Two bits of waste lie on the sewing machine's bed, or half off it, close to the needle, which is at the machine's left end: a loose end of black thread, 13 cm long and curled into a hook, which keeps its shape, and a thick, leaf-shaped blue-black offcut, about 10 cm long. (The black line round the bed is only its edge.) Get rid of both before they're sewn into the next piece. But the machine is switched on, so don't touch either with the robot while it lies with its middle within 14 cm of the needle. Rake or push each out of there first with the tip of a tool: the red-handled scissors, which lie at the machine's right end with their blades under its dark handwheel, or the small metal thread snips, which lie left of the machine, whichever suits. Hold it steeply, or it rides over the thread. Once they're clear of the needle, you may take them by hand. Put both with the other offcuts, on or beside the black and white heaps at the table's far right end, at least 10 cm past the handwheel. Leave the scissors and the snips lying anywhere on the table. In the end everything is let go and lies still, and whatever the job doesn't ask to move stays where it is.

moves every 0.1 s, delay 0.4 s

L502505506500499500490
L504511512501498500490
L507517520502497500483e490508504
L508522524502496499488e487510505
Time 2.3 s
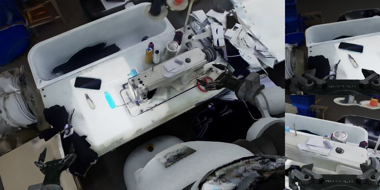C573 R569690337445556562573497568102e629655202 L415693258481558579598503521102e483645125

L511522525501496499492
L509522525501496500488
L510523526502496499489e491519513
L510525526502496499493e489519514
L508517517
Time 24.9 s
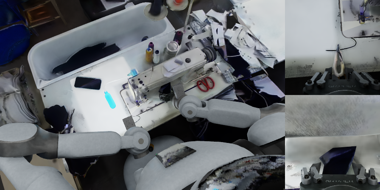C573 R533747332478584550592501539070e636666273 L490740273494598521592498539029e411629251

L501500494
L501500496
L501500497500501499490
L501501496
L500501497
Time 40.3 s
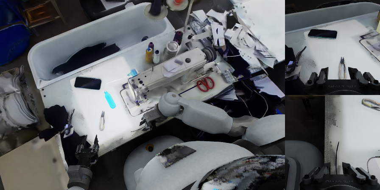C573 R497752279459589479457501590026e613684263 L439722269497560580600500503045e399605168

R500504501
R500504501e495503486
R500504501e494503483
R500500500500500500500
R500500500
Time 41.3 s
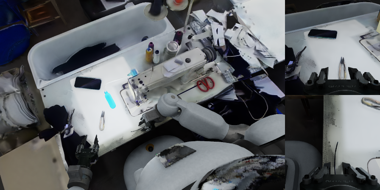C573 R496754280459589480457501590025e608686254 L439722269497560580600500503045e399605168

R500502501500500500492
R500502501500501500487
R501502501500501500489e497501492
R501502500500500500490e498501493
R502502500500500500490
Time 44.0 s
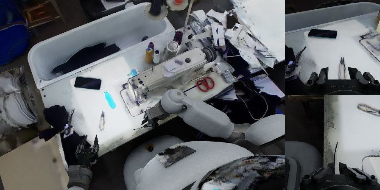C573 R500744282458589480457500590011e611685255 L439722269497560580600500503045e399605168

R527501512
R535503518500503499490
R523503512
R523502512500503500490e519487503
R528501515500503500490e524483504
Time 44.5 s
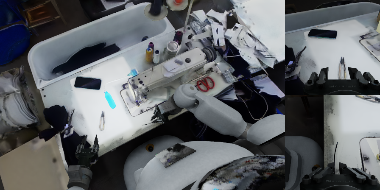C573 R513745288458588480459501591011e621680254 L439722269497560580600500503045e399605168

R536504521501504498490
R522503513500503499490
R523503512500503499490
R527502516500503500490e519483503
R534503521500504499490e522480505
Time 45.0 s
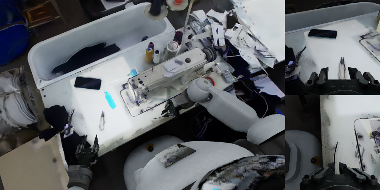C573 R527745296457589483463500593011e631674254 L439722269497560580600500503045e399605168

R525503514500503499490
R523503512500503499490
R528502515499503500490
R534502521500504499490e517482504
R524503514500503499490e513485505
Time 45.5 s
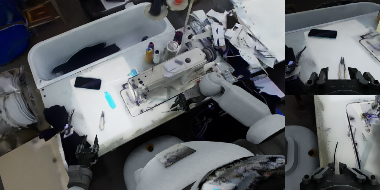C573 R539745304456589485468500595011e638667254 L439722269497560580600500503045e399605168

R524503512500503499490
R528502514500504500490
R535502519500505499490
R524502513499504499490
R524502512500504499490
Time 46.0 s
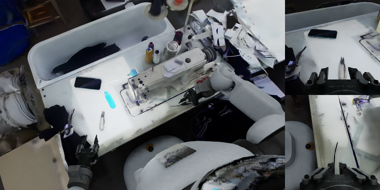C573 R551746312455589487473500596011e644661255 L439722269497560580600500503045e399605168

R529501513500505500490e510486499
R535502517500507499490e511485499
R525503511500504499490
R523502511499504500490
R529501514499506500490
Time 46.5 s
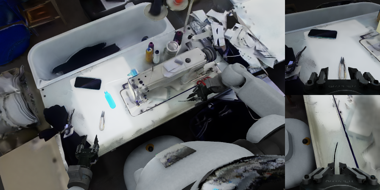C573 R564746319454588490480500598011e647657253 L439722269497560580600500503045e399605168

R536501518500507499490
R524501510500505499490
R524501510500505499490
R529501513499505500490
R536502517499506500490e506491504
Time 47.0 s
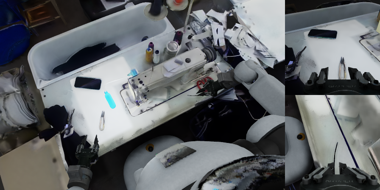C573 R578746326454588495489500599011e650653253 L439722269497560580600500503045e399605168

R525501512500505499490
R525501511500505499490
R529501513500506500490
R536501517500507499490
R524501511499504499490
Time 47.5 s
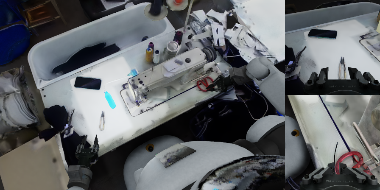C573 R591746333453589498497500600011e652650253 L439722269497560580600500503045e399605168

R523500512499505500490
R527498517500507500490
R534498520500508500490e504492509
R522498514500505500490e505491508
R524500514500506499490
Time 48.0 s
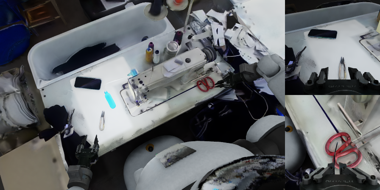C573 R604746339454589502506501600011e653648254 L439722269497560580600500503045e399605168

R527499517500507500490
R533497521500508500490
R522497515500506500490
R522498515500506499490
R526498518500507500490e502494512
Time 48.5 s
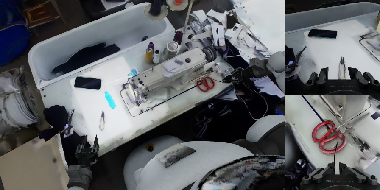C573 R617746347454589507517501599011e654646257 L439722269497560580600500503045e399605168

R530498520500508500490e502493515
R530504520500507499490
R526507521500506500490
R522509521500506500490
R521510520500505500490
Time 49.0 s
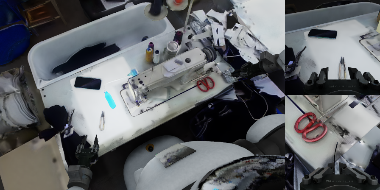C573 R629744356455589513528501596011e654646262 L439722269497560580600500503045e399605168

R516508515499503499490
R512506511499503499490
R506502506500502500518
R503501501500501500518
R501501499500500500515
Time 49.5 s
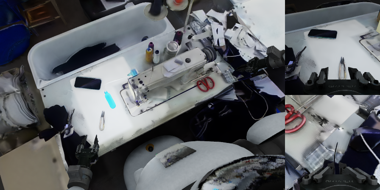C573 R641748366457589517537500593011e651647272 L439722269497560580600500503045e399605168

R500501499500500500505
hold
Re502496502
Re502496502
R502500499
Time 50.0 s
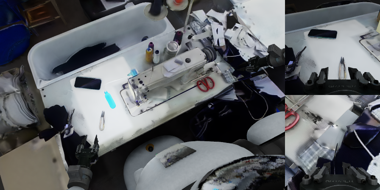C573 R643749368457589517538500592027e649648275 L439722269497560580600500503045e399605168

hold
hold
R504489498
R508478496
R518465491
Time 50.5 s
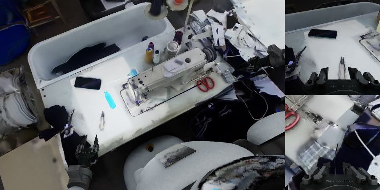C573 R643749368457589517539501592027e650647274 L439722269497560580600500503045e399605168

R524458485
R527460483
R525464483e515469485
R514480490e509479493
R506495496
hold
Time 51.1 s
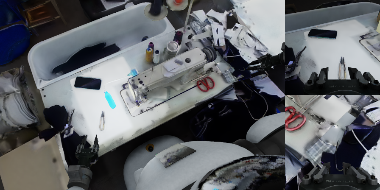C573 R651734363457589518539501592027e656638269 L439722269497560580600500503045e399605168

hold
hold
hold
hold
hold
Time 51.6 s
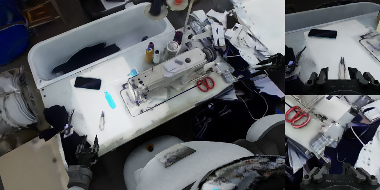C573 R656727359458589517539500592027e659631266 L439722269497560580600500503045e399605168

hold
hold
hold
hold
hold
hold
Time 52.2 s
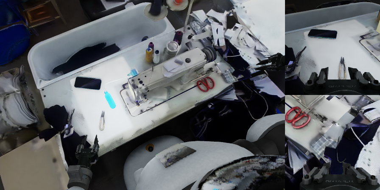C573 R655727359457589517539500592027e659631266 L439722269497560580600500503045e399605168

hold
hold
hold
hold
hold
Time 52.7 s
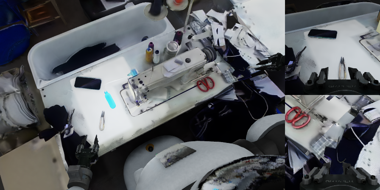C573 R655727359457589517539500592027e659631266 L439722269497560580600500503045e399605168

done
